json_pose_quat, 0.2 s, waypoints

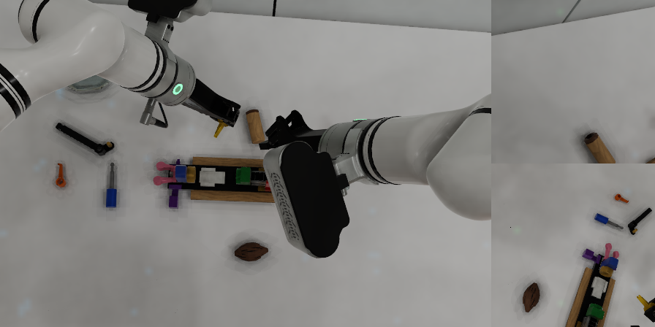R 324 -5 189, 16 45 -88, 87 35 34, 17. L 398 61 82, 0 -35 -94, -37 -87 33, 14. Camera 159 19 910, 21 1 -98, 5 -100 0
{"right": {"position": [0.324, -0.005, 0.189], "rotation": [0.051, -0.515, -0.821, -0.241], "gripper": 0.017}, "left": {"position": [0.398, 0.061, 0.082], "rotation": [0.176, 0.966, -0.184, 0.032], "gripper": 0.014}}

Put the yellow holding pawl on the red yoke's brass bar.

{"right": {"position": [0.324, -0.012, 0.189], "rotation": [0.025, -0.460, -0.842, -0.281], "gripper": 0.016}, "left": {"position": [0.390, 0.049, 0.094], "rotation": [0.200, 0.973, -0.119, -0.001], "gripper": 0.007}}
